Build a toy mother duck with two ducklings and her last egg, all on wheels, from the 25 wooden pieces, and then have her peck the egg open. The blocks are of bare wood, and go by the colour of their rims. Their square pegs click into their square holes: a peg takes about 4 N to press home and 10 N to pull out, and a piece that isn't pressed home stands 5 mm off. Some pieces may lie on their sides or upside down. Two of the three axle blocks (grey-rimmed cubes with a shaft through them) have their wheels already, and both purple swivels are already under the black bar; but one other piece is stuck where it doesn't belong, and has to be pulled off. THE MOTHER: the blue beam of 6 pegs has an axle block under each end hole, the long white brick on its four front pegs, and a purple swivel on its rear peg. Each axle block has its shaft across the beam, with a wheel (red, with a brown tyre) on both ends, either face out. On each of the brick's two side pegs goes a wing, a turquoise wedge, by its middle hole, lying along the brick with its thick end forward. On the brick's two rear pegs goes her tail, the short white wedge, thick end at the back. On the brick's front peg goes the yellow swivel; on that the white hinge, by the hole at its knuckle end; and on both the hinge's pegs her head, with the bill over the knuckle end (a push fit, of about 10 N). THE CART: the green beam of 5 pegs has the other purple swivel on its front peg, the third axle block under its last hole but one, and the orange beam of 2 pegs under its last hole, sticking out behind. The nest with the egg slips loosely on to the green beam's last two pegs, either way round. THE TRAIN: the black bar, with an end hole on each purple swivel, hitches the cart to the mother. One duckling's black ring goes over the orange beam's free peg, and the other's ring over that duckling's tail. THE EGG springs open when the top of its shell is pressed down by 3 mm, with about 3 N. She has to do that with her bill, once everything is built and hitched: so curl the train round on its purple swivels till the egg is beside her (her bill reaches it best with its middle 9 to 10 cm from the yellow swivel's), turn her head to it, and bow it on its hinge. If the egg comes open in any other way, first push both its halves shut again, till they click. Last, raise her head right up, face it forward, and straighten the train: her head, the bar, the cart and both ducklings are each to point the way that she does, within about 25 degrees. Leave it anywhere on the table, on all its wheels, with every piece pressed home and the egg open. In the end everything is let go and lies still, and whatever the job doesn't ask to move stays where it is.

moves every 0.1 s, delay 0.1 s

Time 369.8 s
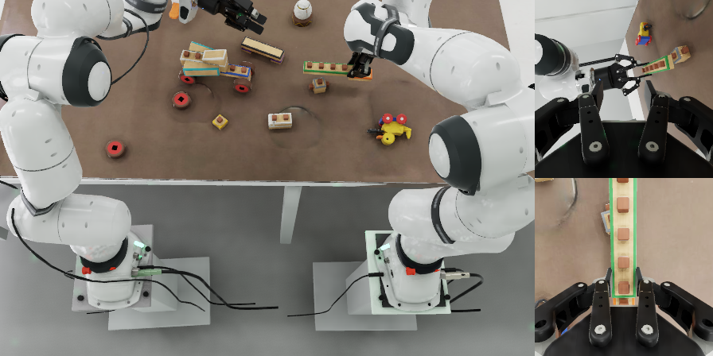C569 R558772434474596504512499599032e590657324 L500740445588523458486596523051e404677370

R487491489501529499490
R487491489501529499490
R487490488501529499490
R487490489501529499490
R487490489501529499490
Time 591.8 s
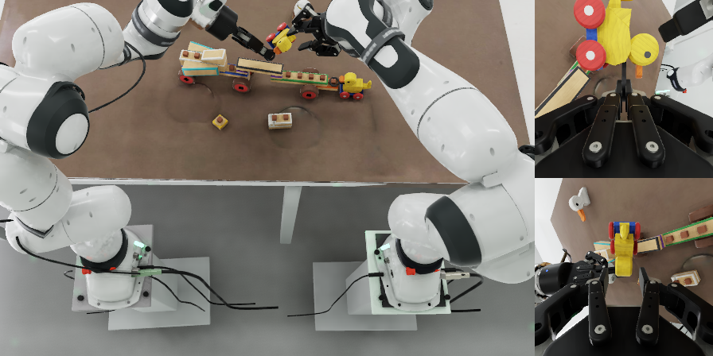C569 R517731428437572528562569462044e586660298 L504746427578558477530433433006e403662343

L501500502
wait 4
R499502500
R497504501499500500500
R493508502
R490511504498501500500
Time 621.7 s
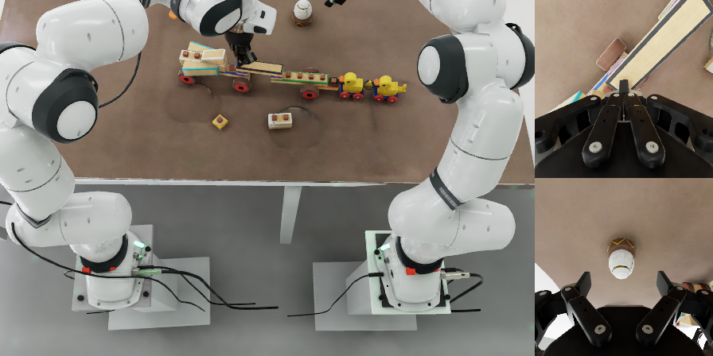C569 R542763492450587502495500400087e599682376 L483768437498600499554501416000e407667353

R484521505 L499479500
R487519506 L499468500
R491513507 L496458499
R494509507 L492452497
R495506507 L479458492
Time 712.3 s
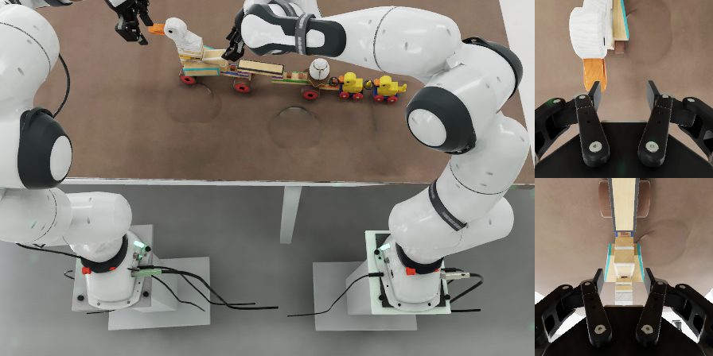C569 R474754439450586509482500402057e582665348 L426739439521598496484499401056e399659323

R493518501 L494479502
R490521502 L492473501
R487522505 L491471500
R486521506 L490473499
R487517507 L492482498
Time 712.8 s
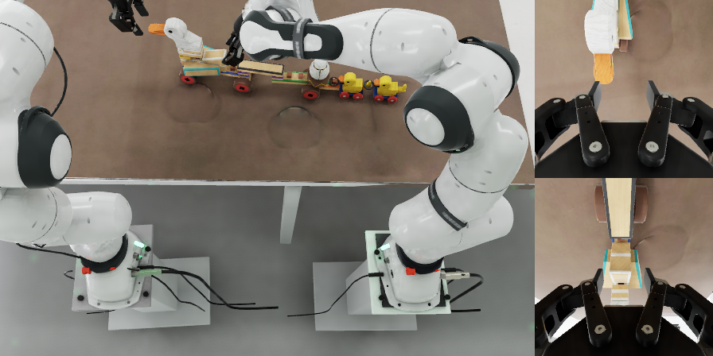C569 R473758437452587509483501401057e581665349 L424732441522597498485501401056e399659323

R488513507 L493486498
R489510507 L494489498497501501500
R490508507 L494490498497501502500
R490507507 L493490498497501502500
R490507507 L493491499497501502500
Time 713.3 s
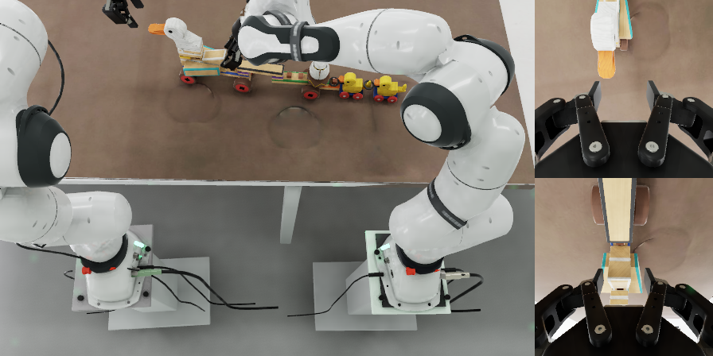C569 R472761437452587509484501401057e581666351 L423726441523597498485501401056e398659323

R490507507 L493495499498501502500
R490506507 L493495499498500502500
R490506507 L493495499497500502500
R491506508 L493495498497501502500
R491505507 L494497498497501502500
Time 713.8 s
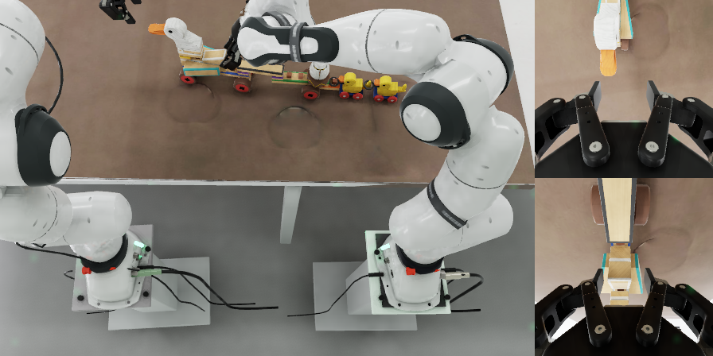C569 R472762438452587509483501401057e580667352 L422723442523597498485501401056e398659323

R493503506 L494499498497501502500
R495500504 L495501498497500502500
R497498502 L495502497498500502500
R499497500 L495501497498500502500
R500498498 L495501498498500502500
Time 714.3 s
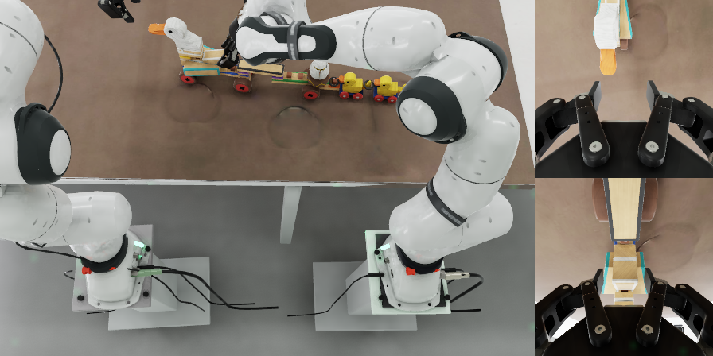C569 R470763440450586509482500402057e580669355 L422722441523597497485501401056e398659324

R501499497500499500460 L496501499
R501499497500499499460 L496501500
R502499497500499499460 L497501500
R502500498500500499460
R502500498499500500468
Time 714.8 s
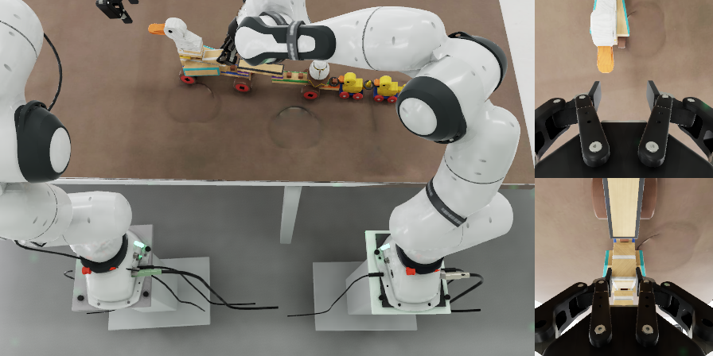C569 R469763440450586509482501402032e580669355 L421722441522597495484499401056e398659325

R502500498499500500468
R502500498499500500468
R502500498
R502500498
R502500498
R502500498
R502500498
R502500498
R502500498
R502500498
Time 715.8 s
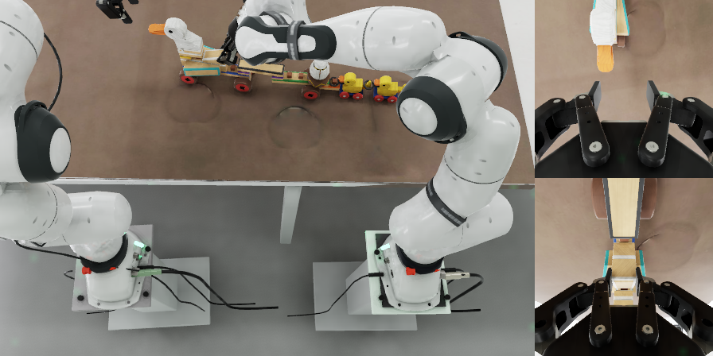C569 R469763440450586509482500402032e580669355 L421722441521598495484499401056e398659325

R501500498
hold
hold
hold
hold
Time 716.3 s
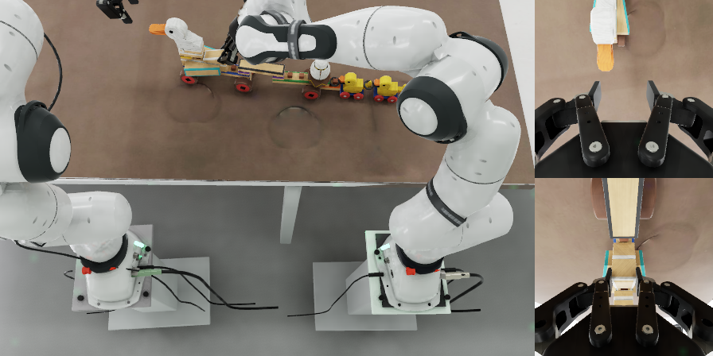C569 R470763440450586509482500402032e580668355 L421722441521598495485499401056e398659325

R500500497500498500490
R500500496500496500490
R499500492500491500490
R498500488500486500490
R498500486500484500490
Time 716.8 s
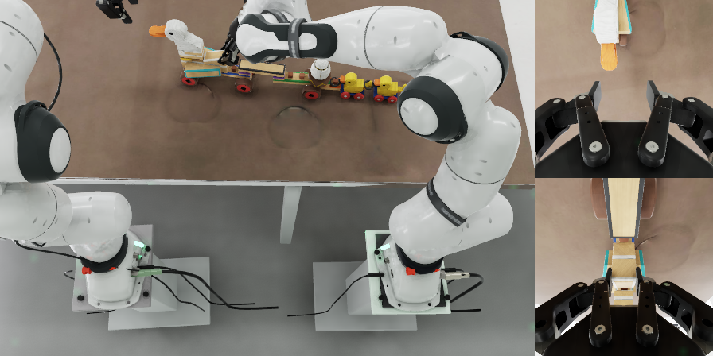C569 R470763438450586506486499401032e580668355 L421722441521598495485499401056e398659325

R497500486500483500490
R496500487500484500490
R496500488500484500490
R496500489500484501490
R496500490500484501490
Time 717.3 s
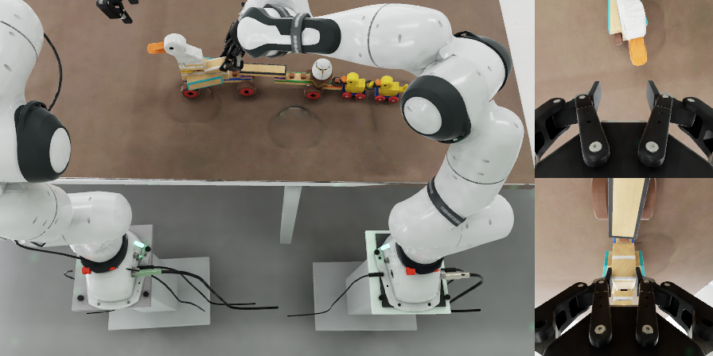C569 R471763433451587497505499400032e581668355 L421722441521598495485499401056e398659325

R496500491500484501490
R495500492500484502490
R495500492500485502490
R495500493500485502490
R495500494500485502490
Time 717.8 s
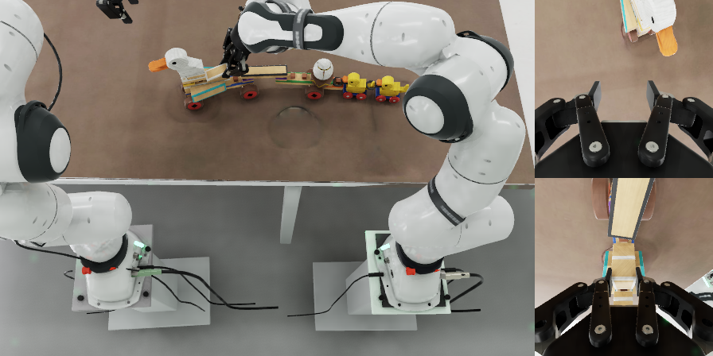C569 R472763427453587488524500403032e582668355 L421722441521598495485499401056e398659325

R494500495500484502490
R495500496499484502490
R495500497499484502490
R495500499500485502490
R495500500500485502490
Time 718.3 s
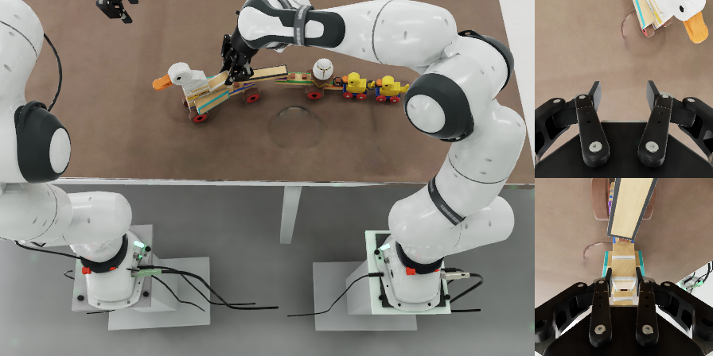C569 R473763421456587478542498409032e582668355 L421722441521598495485499401056e398659325

R496500501501485502490
R497500502501484502490
R498500503502484502490
R499500504502484501490
R500501505502484501490
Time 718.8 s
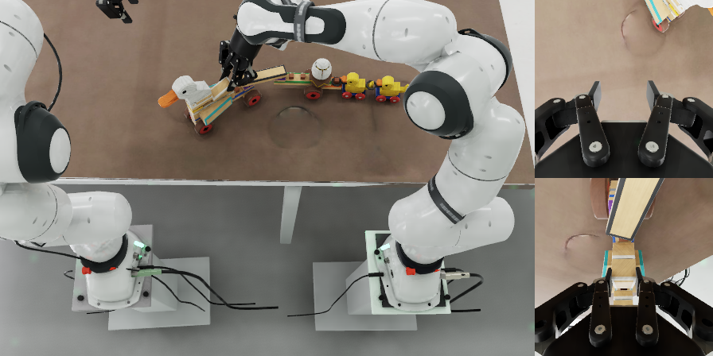C569 R474763416460586470558498419032e583669357 L421722441521598495485499401056e398659325

R501501505502484501490
R501501505502484501490
R501501506502485501490
R501501506502485501490
R502501506502485501490
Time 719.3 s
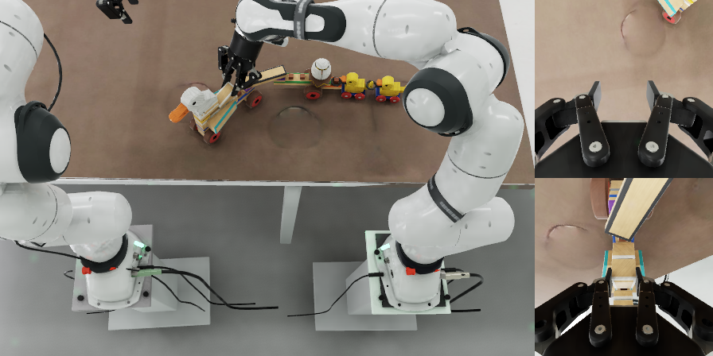C569 R476763412466586463572499431032e583670359 L421722441521598495485499401056e398659325

R502500506502484501490
R502501507501484501490
R503501507501484501490
R502501509502485501490
R502501509502485501490
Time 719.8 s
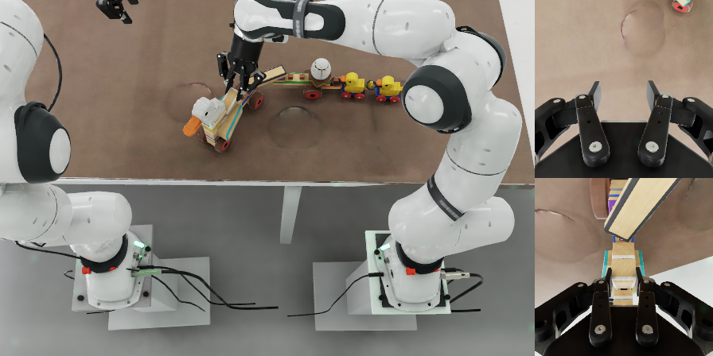C569 R479763408474586456584498446032e582671360 L421722441521598495485499401056e398659324

R502501509502485501490
R503501509502485501490
R502501509502485501490
R502501510502485501490
R502501510502485501490
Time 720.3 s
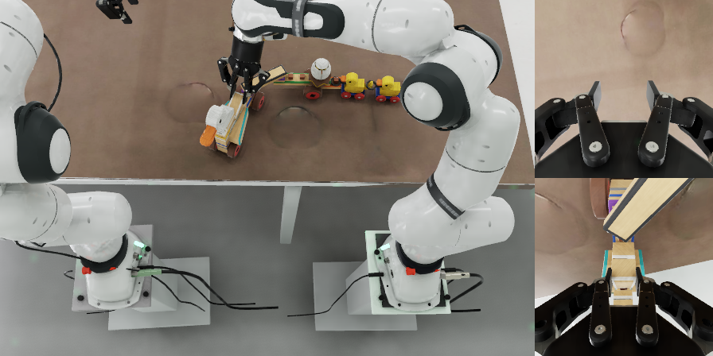C569 R483763405482586452593499462032e582672362 L421722441521598495485499401056e398659324

R499501512503489501490
R498501513503489501490
R499501513503488501490
R498501513503490501490
R499501513502490501490
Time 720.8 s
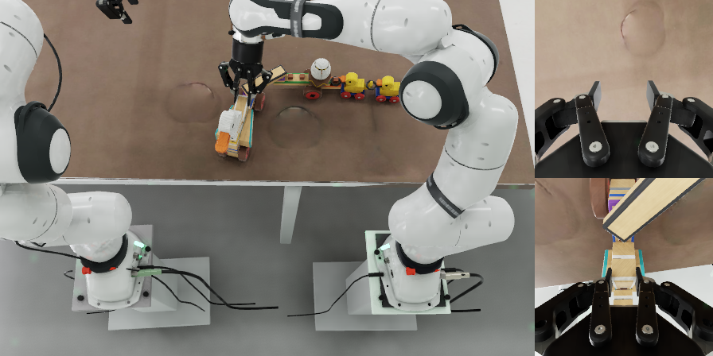C569 R485763403489586450597499476032e581673363 L421722441521598495485499401056e398659324

R499501513502489501490
R498501514503490501490
R495501516503494501490
R493501517503497501490
R494501517503498501490
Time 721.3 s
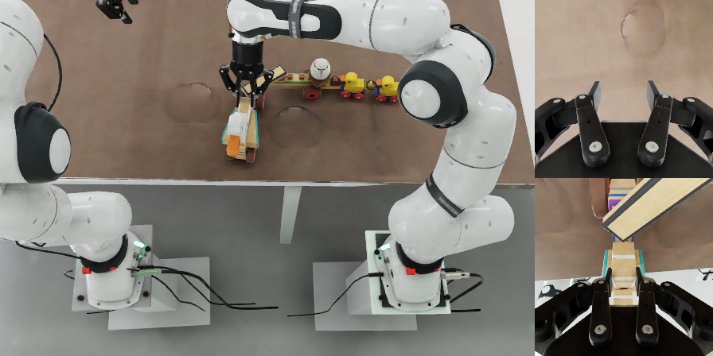C569 R487763401494586449599499486032e581674364 L421722441521598495485499401056e398659324

R494501517503498501490
R494501517503498500490
R494501516
R494502512
R495502508
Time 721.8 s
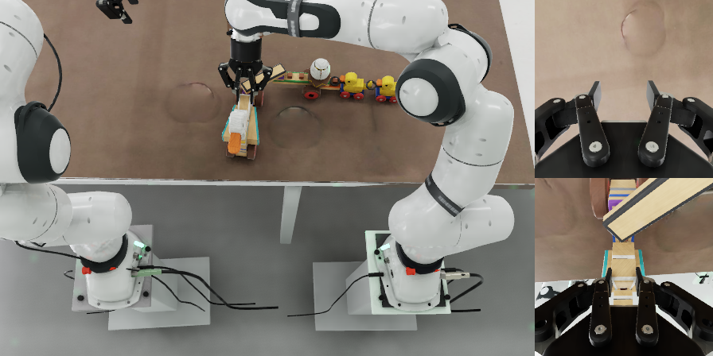C569 R487763404495587450599499489032e580675366 L421722441521598495485499401056e398659324

R496501504
R497500501
R498500499
R498500498
R499500499
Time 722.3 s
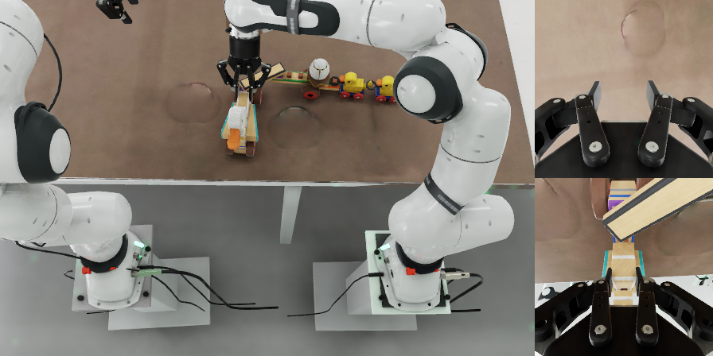C569 R486763406495587450599500489032e580677367 L421722441521598495485499401056e398659324

R499500499
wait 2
R503500499500497501490
R506500497500492501490
R509500496500488501490
R513500495500484500490
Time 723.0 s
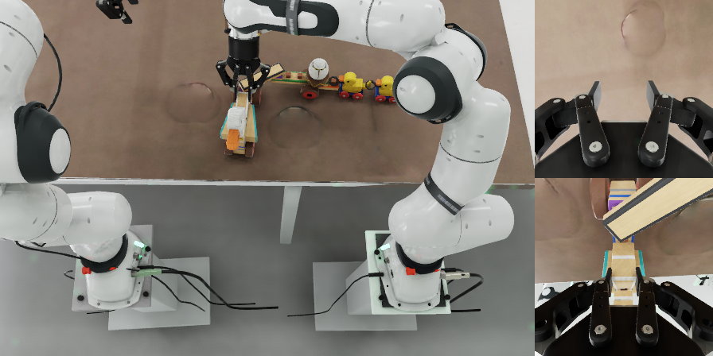C569 R485763406495587451600500490032e579677367 L421722441521598495485499401056e398659324

R516501494500482499490
R520501494499481499490
R521501494498481499490
R521501495498481499490
R521501496498481498490
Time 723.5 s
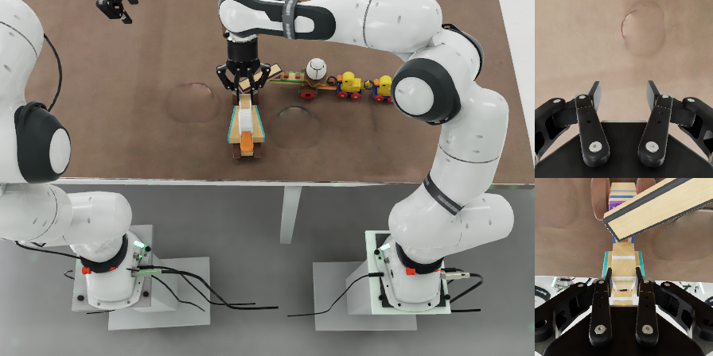C569 R487763404502588452600501507032e578677367 L421722441521598495485499401056e398659324

R521501496498481498490
R520501496498481498490
R520500497497481498490
R520500498497481499490
R519500499497481499490
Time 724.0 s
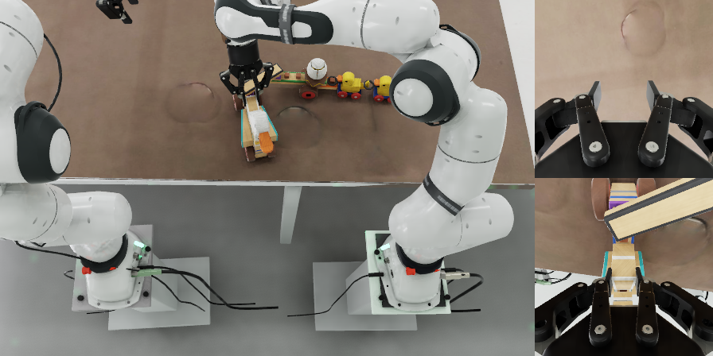C569 R492763403512588454597500525032e577677367 L421722441521598495485499401056e398659324

R519500499497481499490
R519500499497481498490
R519500499497481498490
R519500499497481498490
R519500500497481498490
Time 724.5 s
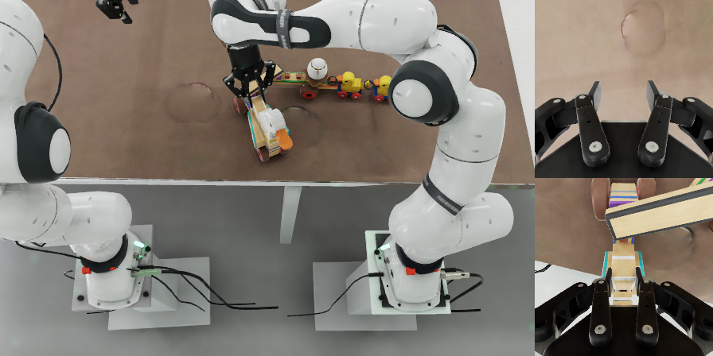C569 R495763403521588458590500543032e576677366 L421722441521598495485499401056e398659324

R519500500497481498490
R519500501497481498490
R519500501497481498490
R519500501497482498490
R519500500497482498490
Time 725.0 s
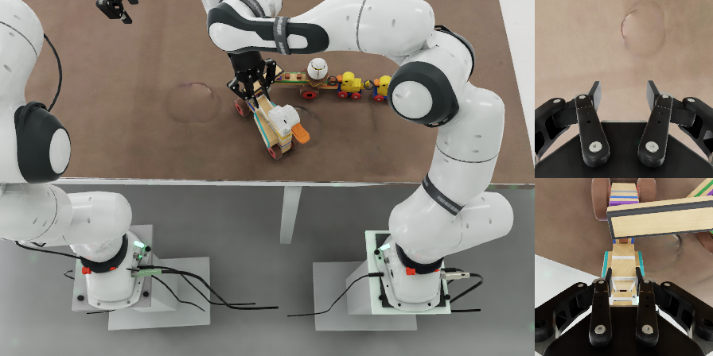C569 R499763403528588463580499559032e576677366 L421722441521598495485499401056e398659324

R520500500497481498490
R520500500497481498490
R521500499498481497490
R522500499498481497490
R522500499498481497490
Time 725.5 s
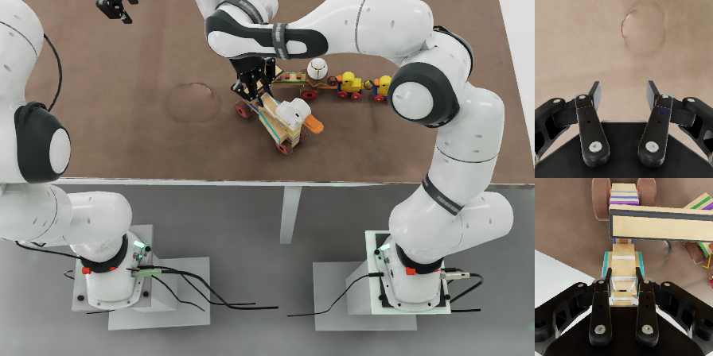C569 R501763404534588468568500573032e575677366 L421722441521598495485499401056e398659324

R523500500498481497490
R524500500498481497490
R526500500499481496490
R526500500499480496490
R527500500499480496490
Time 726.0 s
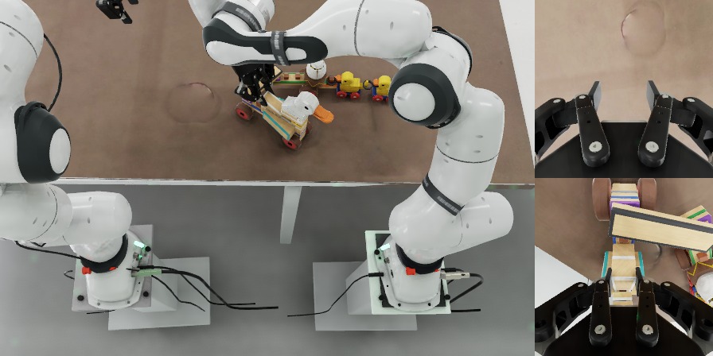C569 R503763405539589475554500584032e575677365 L421722441521598495485499401056e398659324

R527500501499480496490
R527500501499481497490
R526500502499481497490
R525500503500481497490
R524500504500481497490
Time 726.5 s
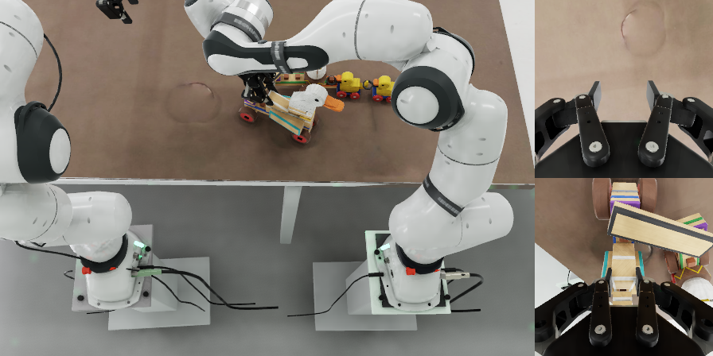C569 R506763406544588483537500593032e576675363 L421722441521598495485499401056e398659324

R524500504500481497490
R524500505500480498490
R524500505500479498490
R523500505500481497490
R523500504501484497490
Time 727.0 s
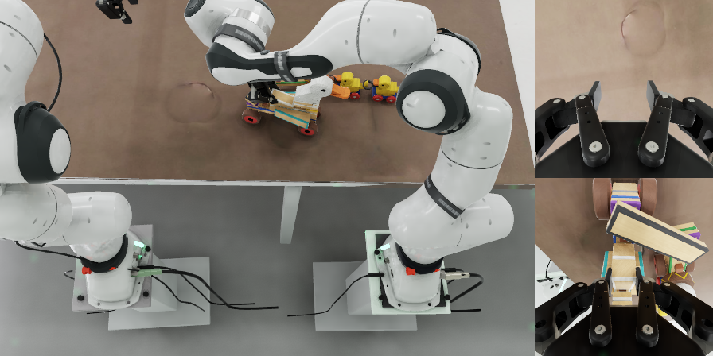C569 R508763408546588491518500598032e577673360 L421722441521598495485499401056e398659324

R521500503501489497490
R519500502500492497490
R519500502500494497490
R518500502500495497490
R518500502500495497490
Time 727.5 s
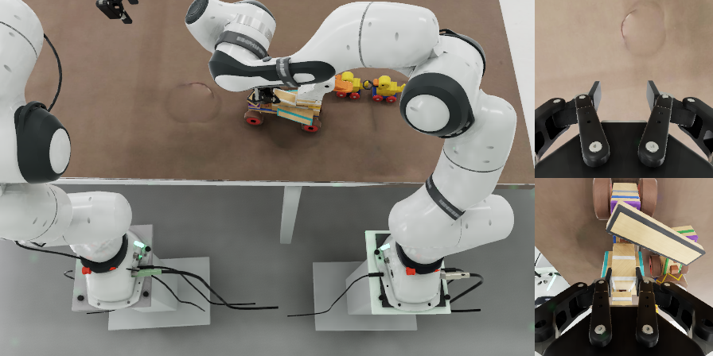C569 R509763408547588495511500599032e578671358 L421722441521598495485499401056e398659324

R516500502500496497490
R512500501501497498490
R506500501
hold
hold
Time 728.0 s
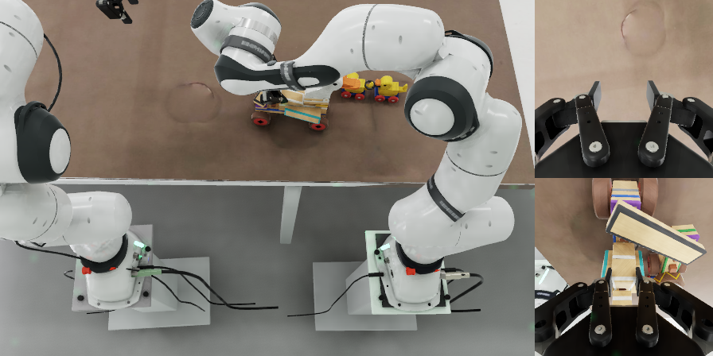C569 R513763408550587498506499600032e579669356 L421722441521598495485499401056e398659324

R497500501
R497500501
R497500501
R497500501
R497500501
R497500501
R497500501
R497500501
R497500501
R497500501
R498500501
R498500501
hold
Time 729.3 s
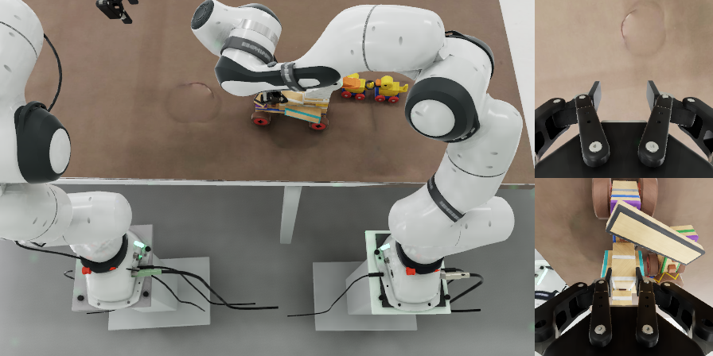C569 R513763409549587498506499600032e579669356 L421722441521598495485499401056e398659324

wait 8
R501500498
R501500498
R502500498
R502500498499500499524
R502500498499500499524
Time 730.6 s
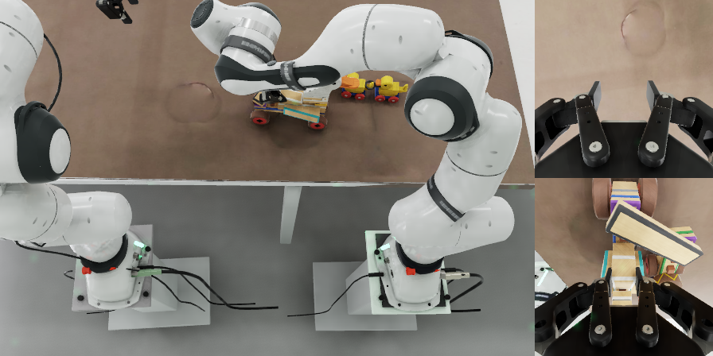C569 R513763409549587498506499600032e579669356 L421722441521598495485499401056e398659324

R501500498499500499524
R501500498499500500519
R499501499499500500507
hold
hold
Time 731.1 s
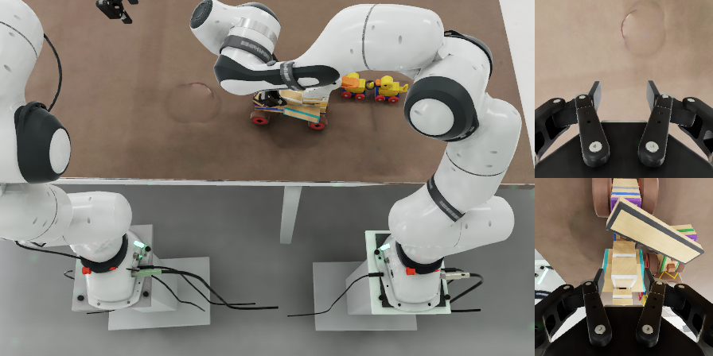C569 R513763409550587498506499600056e579670356 L421722441521598495485499401056e398659324

hold
hold
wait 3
R498496499
R496492499
R490483499
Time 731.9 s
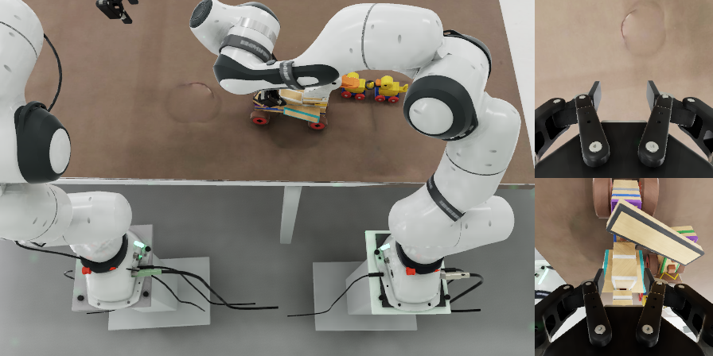C569 R513763409550587498506499600056e579670357 L421722441521598495485499401056e398659324

R485475500
R480466500
R476461501
R481471501
R480470502 L507500499
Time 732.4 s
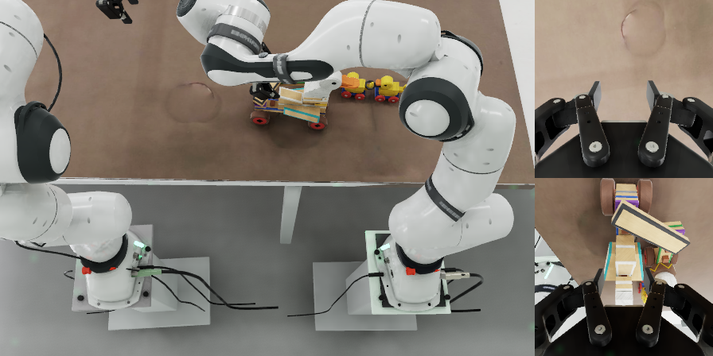C569 R508752409550586498507498600056e576671357 L421722441521598495485499401056e398659324

R479469503 L513501497
R483476504 L513501497
R488475505500500502500 L525502493500499498500
R494474506 L535503490500498497500
R499476506 L537503489500497497500
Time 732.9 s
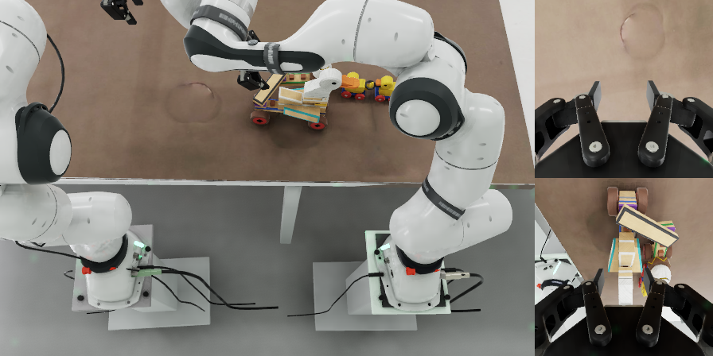C569 R502742409550587497508499600056e572673358 L425723440522598495482499402056e398659324

R510475507501501503500 L542502486500496496500
R518477506501502503500 L545501484500496496500
R527476506501502504500 L548501482500495496500
R526479501501502504500 L537501484500495497500
R533478499501502505500 L538501484500495496500
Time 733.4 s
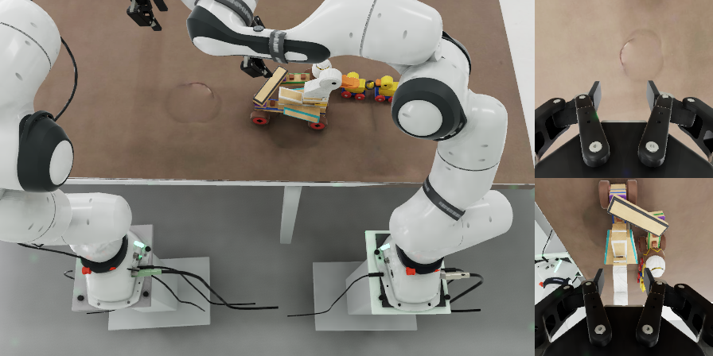C569 R505735413547588496511499599056e574672357 L440724437525597495482499402056e400659323

R538480497502502505500 L540501484499495496500
R544481498503503505500 L545501483499495495500
R539486497504502504500 L537501485499496496500
R541489497504502504500 L538501485500496496500
R543491497504503504500 L539501485500496496500
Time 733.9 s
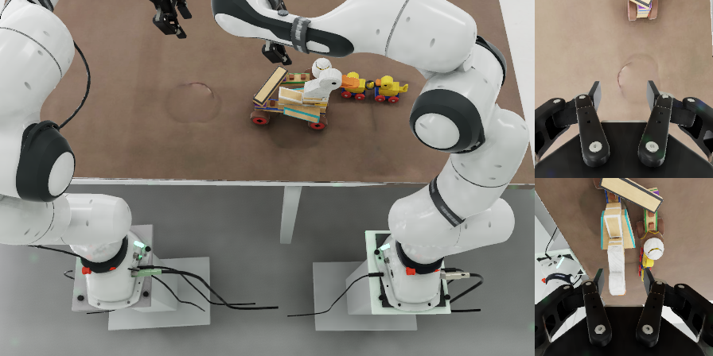C569 R515727414542591493516500599056e580666349 L453725433529596494483499401056e401659321

R548491499504504504500 L545501483500495496500
R541494499505503503500 L537501485499495497500
R544496500505503503500 L538501484499495497500
R545498499505504504500 L539500484499496496500
R550499500505505505500 L545501484499496495500
